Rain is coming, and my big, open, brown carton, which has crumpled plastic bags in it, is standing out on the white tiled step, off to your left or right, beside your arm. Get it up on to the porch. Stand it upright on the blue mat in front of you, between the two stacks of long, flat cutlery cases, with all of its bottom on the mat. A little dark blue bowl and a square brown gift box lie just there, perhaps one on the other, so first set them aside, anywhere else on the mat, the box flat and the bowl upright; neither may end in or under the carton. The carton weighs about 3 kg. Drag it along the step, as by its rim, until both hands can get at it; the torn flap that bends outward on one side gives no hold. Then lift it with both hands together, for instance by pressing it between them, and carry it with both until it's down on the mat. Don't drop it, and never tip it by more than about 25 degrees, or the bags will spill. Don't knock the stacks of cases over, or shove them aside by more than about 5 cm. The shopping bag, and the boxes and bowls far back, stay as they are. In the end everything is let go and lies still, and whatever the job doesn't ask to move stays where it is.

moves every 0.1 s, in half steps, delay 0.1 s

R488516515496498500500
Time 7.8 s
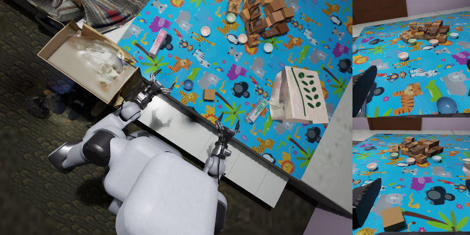C582 R603728274540521589591500459101e534711125 L516727330564523573574503433101e397705216

R478532529489494502500
R467542541488492503500e550516511
R466544543488492503500e558518515
R460548545488492503500
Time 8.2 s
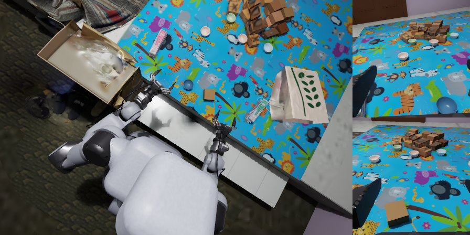C582 R598735280536529589593498463101e539714128 L516727330564523573574503433101e397705216

R463546543488492503500
R462548544486492504500e536524534
R466546543486492504500e542522535
R463546546488492503500
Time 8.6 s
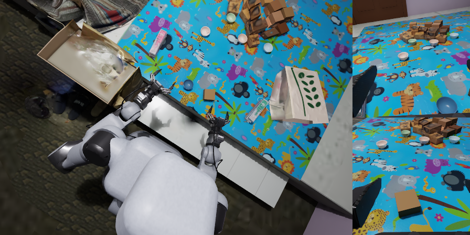C582 R591745289530539587595497468101e545719135 L516727330564523573574503433101e397705216

R464546544488492503500
R463548543486492504500
R466546543488492503500e537520545
R463546546488492503500e540518548
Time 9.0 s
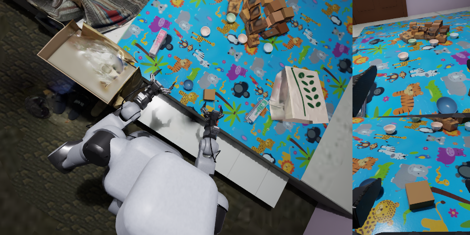C582 R585753296525546585596497473101e549723142 L516727330564523573574503433101e397705216

R466548543487492501500
R464546544487492501500
R464548544485492503500
R466546543486492504500e536512555
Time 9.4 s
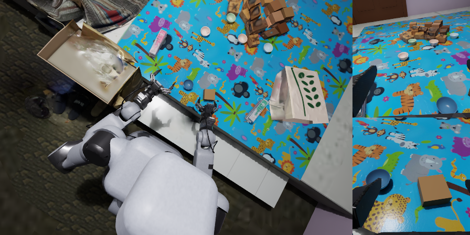C582 R578763305520555581598497478101e554727153 L516727330564523573574503433101e397705216

R466546543488492503500e543510555
R466550543486492500500
R465550542485492503500
R463546543486492504500e541502564
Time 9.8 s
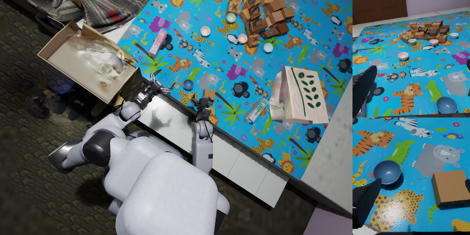C582 R570774314514564575599497485101e562729166 L516727330564523573574503433101e397705216

R466548543486492504500e575492568
R471548543487490499500
R471546540487492499500
R472544535487494501500e548484567
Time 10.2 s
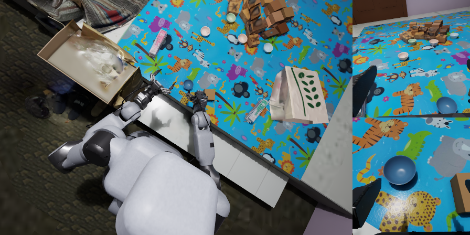C582 R563783323508571570599499490101e571728179 L516727330564523573574503433101e397705216

R477534531490494499500e539484560
R487528525492494498500
R491524515493496500500
R488518515
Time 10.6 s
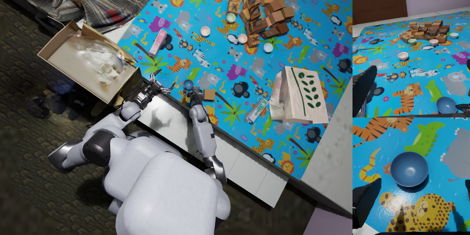C582 R559788327505575566600499493101e576726189 L516727330564523573574503433101e397705216

R489516512496498500500e526486529
R488514510e536480529
R499508510498496497500
R497512507
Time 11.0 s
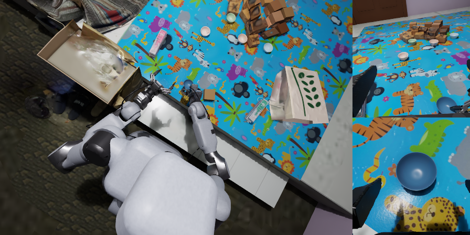C582 R557790330503577564600500494101e580724194 L516727330564523573574503433101e397705216

R494514506496498500500
R491512508e527482530
R493506507e536476527
R506504501
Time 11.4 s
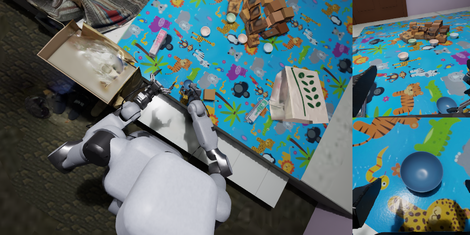C582 R555792332502578563600501495101e582722198 L516727330564523573574503433101e397705216

R506504498
hold
hold
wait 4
R500514507
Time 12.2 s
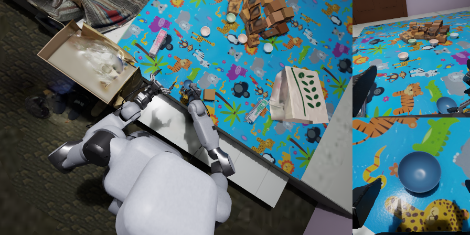C582 R555793332503578563600500496101e584720200 L516727330564523573574503433101e397705216

R498530516
R496544524e504486540
R496546527e507482548
R504530517
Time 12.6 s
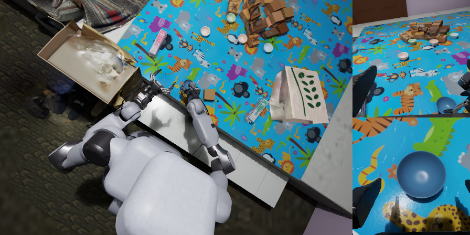C582 R556800336503578563600500495101e584719204 L516727330564523573574503433101e397705216

R500526514
R495526518
R496526517e500486533
R498516508e510484527
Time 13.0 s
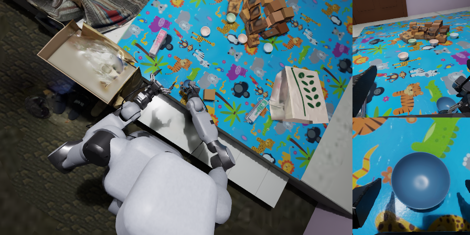C582 R556805338503578563600500495101e584718209 L516727330564523573574503433101e397705216

R503512508
R499512510
R497514509
R495512510
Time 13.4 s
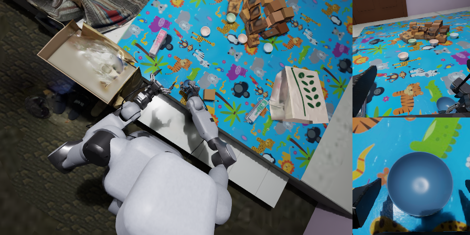C582 R556808340503578562600500495101e584716213 L516727330564523573574503433101e397705216

R497512509e501490521
R495512508e502488522
R497508507
R495504503498498501465
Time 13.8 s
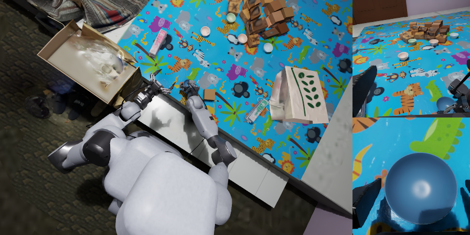C582 R557810342503578562600499495101e584714216 L516727330564523573574503433101e397705216

R494500502498498501465
R497498502500500500474
R494500502500500500488
R494498502500500500488
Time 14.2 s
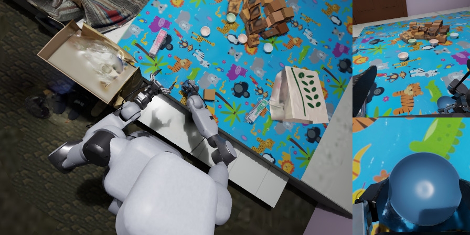C582 R556810342503578562600500496078e584714217 L516727330564523573574503433101e397705216

R496500500500500500488
hold
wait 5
R500484500
R500468500
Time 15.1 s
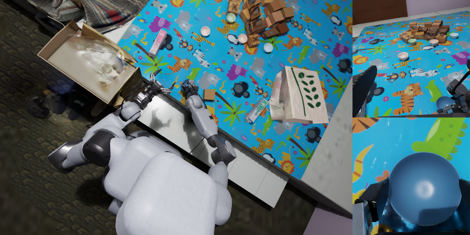C582 R556810342503579562600499496078e584714217 L516727330564523573574503433101e397705216

R499442503
R503424505
R516416502504502502490e547476488
R528418496504504502490e552470485
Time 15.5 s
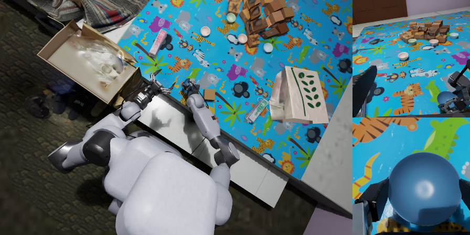C582 R556799341503579561600500495078e588712214 L516727330564523573574503433101e397705216

R552448485502506499490
R558472479500510500490
R560488478500510500490
R560494478500510500490e532482477
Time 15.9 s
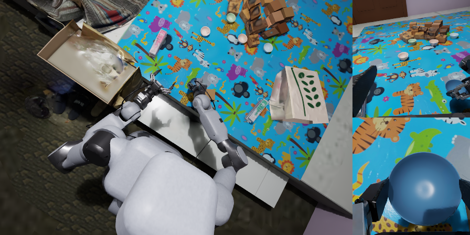C582 R568790338507578562599500489078e597708209 L516727330564523573574503433101e397705216

R563496476500512500490e535480477
R572496475502512499490
R569498474502510499490
R571498473500512500490
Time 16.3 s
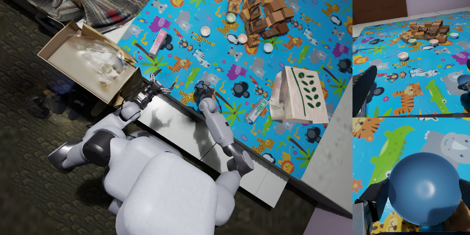C582 R579790333512578561598500481078e602706205 L516727330564523573574503433101e397705216

R569496474501512502490
R570496476500512500490
R569500474500512500490
R567498475500512500490e524482478
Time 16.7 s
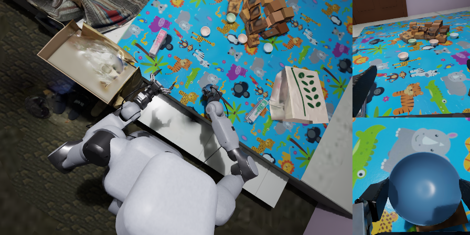C582 R595790327517578560596500472078e607703198 L516727330564523573574503433101e397705216

R572498472500512500490e524480478
R574496474502512499490
R569498474500512500490
R569498474500512500490
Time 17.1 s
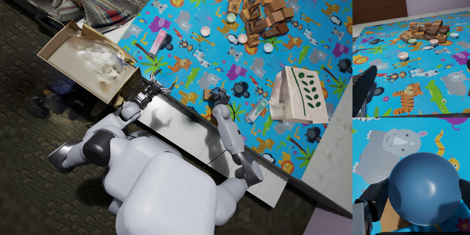C582 R609790321523578558593500464078e610701193 L516727330564523573574503433101e397705216

R572498475500512500490
R574500471500514500490
R574498474500514500490
R572498472500512500490
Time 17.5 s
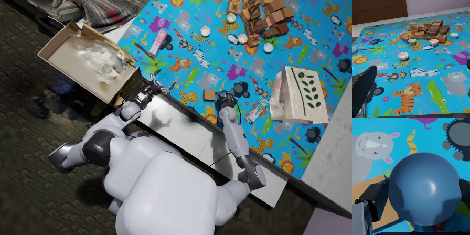C582 R622790316528579555590500456078e613699189 L516727330564523573574503433101e397705216

R574498474503512501490
R575500473502514499490
R574500471500514500490
R572498472500512500490
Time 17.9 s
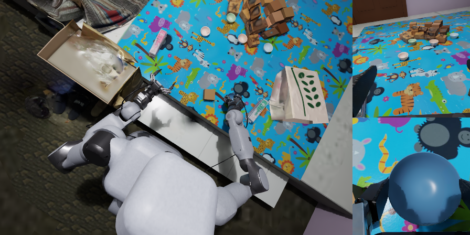C582 R636790311532578553586500448078e614697186 L516727330564523573574503433101e397705216

R574512474500512500490
R569526474500512500490
R547522481500508500490
R525536491
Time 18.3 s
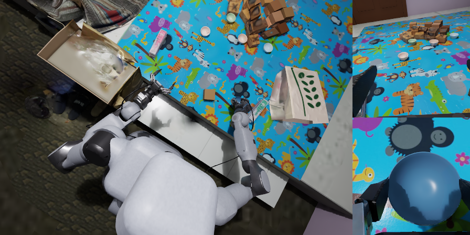C582 R648793306536578551582500443078e615696185 L516727330564523573574503433101e397705216

R512546500500502500490
R509548492
R506540494
R505532497e484520508
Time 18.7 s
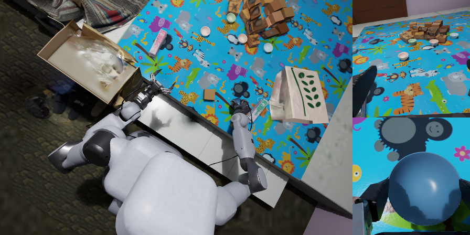C582 R650801306537578550581500441078e613699188 L516727330564523573574503433101e397705216

R501528497e484518505
R501524497
R504516500
R503512501
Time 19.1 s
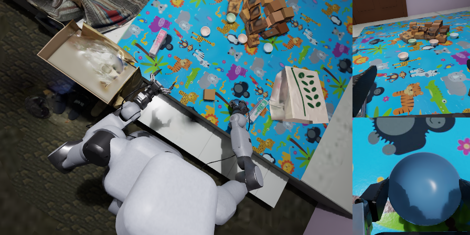C582 R650806305537579550581500441078e610702189 L516727330564523573574503433101e397705216

R502514499
R502516499
R499518498
R500510500500500500523
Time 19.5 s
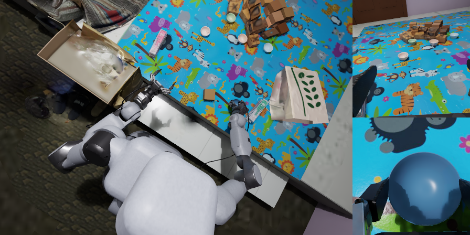C582 R651809306537578550581500441078e609703190 L516727330564523573574503433101e397705216

R500504500500500500523
R500500500501500502518
R500500500501500502505
hold
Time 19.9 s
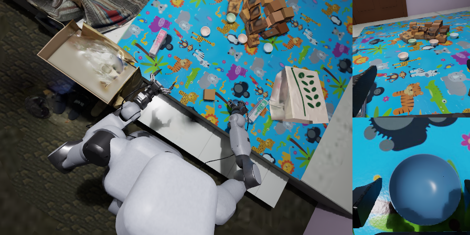C582 R650810306536579550581500441100e609703191 L516727330564523573574503433101e397705216

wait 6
R498482497
R495464492
R488438489
R481424489
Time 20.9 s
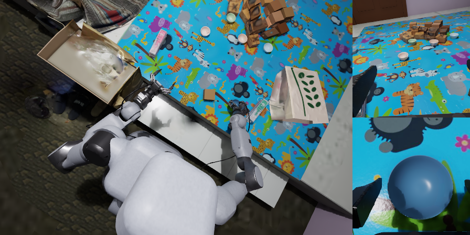C582 R650804303537579549580500440100e611701186 L516727330564523573574503433101e397705216

R468424495502494499500
R458432498502492499500
R438460507501486502500
R426480515501478502500
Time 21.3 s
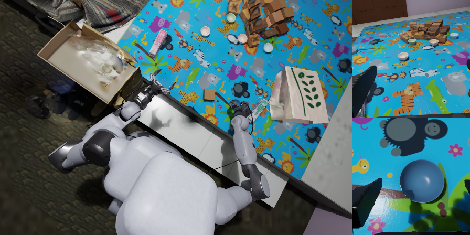C582 R644791302535578552583500444100e615697179 L516727330564523573574503433101e397705216

R434494512500480500500e496504491
R437502510500482500500e494508494
R429504515500480500500
R419506519500476500500
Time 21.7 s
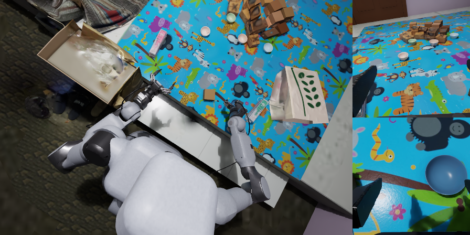C582 R632790304528578556590499456100e615696177 L516727330564523573574503433101e397705216

R444506513499484503500
R450504511500486500500
R437502517500480500500
R417506518500476500500
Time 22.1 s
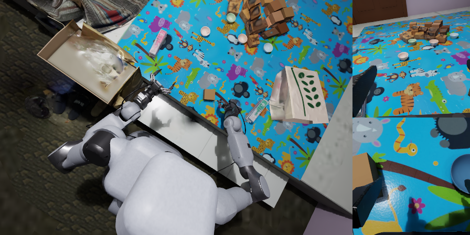C582 R620792306520578559595500468100e615697178 L516727330564523573574503433101e397705216

R448502512500486500500
R448502512500486500500
R445502514500482500500
R438504514499482503500
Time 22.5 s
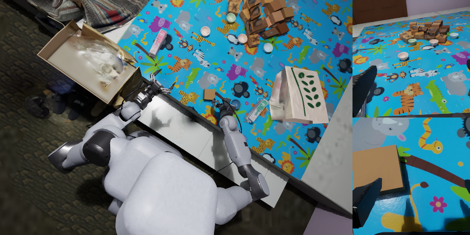C582 R609792309513578561598500480100e614697180 L516727330564523573574503433101e397705216

R453504512500486500500
R465502508500490500500
R468502506500492500500
R474500507500492500500
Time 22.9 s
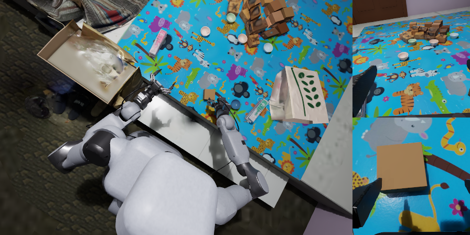C582 R603793310508578562599500487100e614697182 L516727330564523573574503433101e397705216

R473500506500492500500e507490515
R477500505500494500500e507490515
R482500505499494498500
R484500505
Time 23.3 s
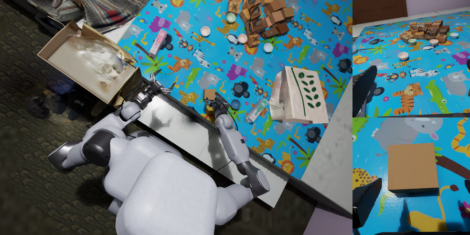C582 R599793311506578562600500491100e615697184 L516727330564523573574503433101e397705216

R480500506500494500500
R483500504
R491500501
R494500502
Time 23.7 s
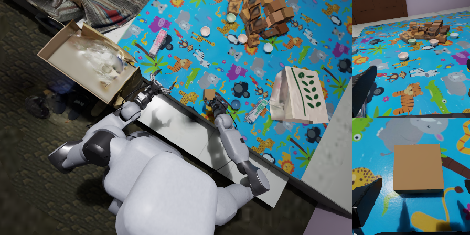C582 R597793312504578562600500493100e615697184 L516727330564523573574503433101e397705216

R494500502
R494500502
hold
hold
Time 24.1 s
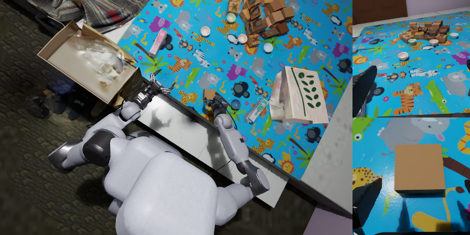C582 R596793312504578562600500493100e614697185 L516727330564523573574503433101e397705216

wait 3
R501516509
R501532516500498500500
R502546522
R511550524500498500500
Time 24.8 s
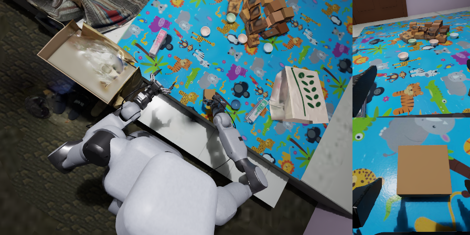C582 R595797315503578562600500495100e613698188 L516727330564523573574503433101e397705216

R510534515
R512528511
R508528516
R502528518
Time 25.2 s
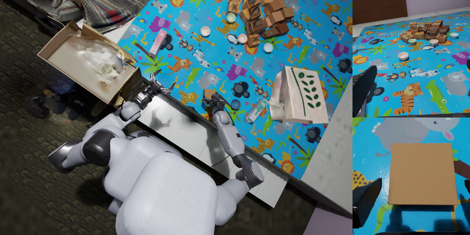C582 R596805319502578563600501496100e610701193 L516727330564523573574503433101e397705216

R506518506
R508512505
R504514507
R501514509
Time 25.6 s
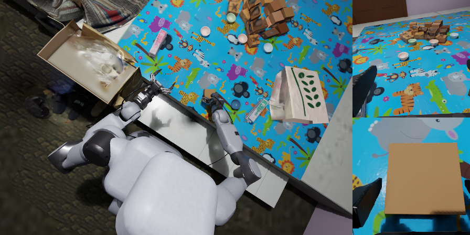C582 R596807321503578562600500496100e608703196 L516727330564523573574503433101e397705216

R503514508
R505514508
R505514508
R503510505
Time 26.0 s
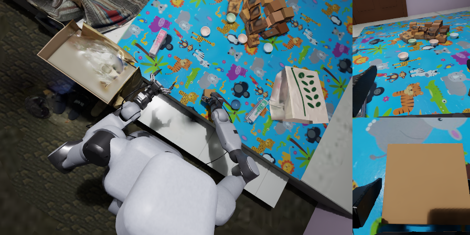C582 R596810323502578562600500496100e607704198 L516727330564523573574503433101e397705216

R504506502500500500467
R503502501500500500467
R502500499500502500476
R502502499500502500491
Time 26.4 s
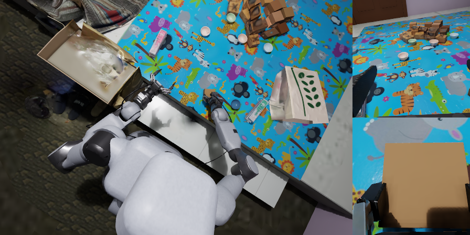C582 R597811323503578562600500495076e606704199 L516727330564523573574503433101e397705216

R499502498500500500492
R499502498500500500492
R502500499
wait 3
R500484500
R500468500
R502442503
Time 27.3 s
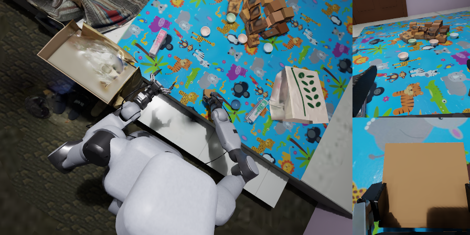C582 R596809322503579562600500495076e608703198 L516727330564523573574503433101e397705216

R504420507
R512414497503504501490
R518416484503510501490
R532446465502516499490
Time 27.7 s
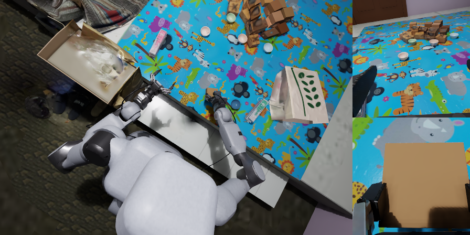C582 R598796320504579562600500492076e612699193 L516727330564523573574503433101e397705216

R534472454502518499490
R534488449500518500490
R538492452501518502490
R542492451503520501490
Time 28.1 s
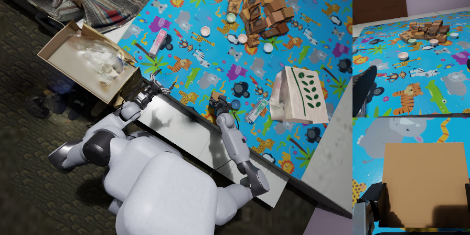C582 R606791310513578561598500478076e615697181 L516727330564523573574503433101e397705216

R548496442502520499490
R544496443500520500490
R545496445500522500490
R544494447500522500490
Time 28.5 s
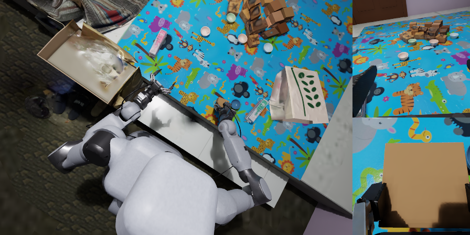C582 R615791299522578558594500465076e615695174 L516727330564523573574503433101e397705216

R528496465500512500490
R529494467502512499490
R538494456502518499490
R548498442499522498490
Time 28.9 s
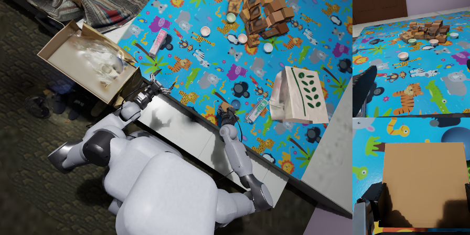C582 R623791289529578555588500452076e616693167 L516727330564523573574503433101e397705216

R546510446500520500490
R541522449500518500490
R532522460500514500490e489508479
R522534479500508500490e486520493
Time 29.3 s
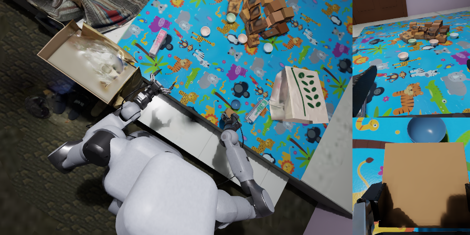C582 R630794280535579551582500443076e615692162 L516727330564523573574503433101e397705216

R515544490502506499490
R507544493
R504538495
R503532498
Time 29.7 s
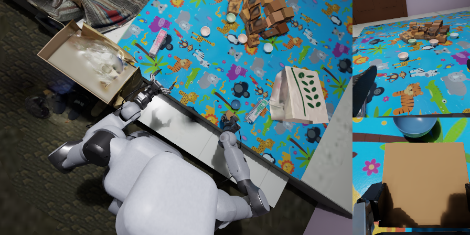C582 R632802278537578550580501440076e612696162 L516727330564523573574503433101e397705216

R502528499
R502522499
R501516502
R501514502
